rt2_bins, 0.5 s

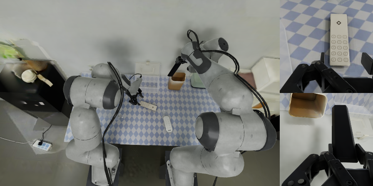R 595 -213 338, 39 36 -85, -26 93 27, 46. L 431 35 53, -20 -60 -77, -95 30 1, 69. Camera -93 23 1136, 48 2 -88, 5 -100 1

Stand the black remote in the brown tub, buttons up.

0 138 115 119 99 131 105 238 128 128 128 128 128 128 53
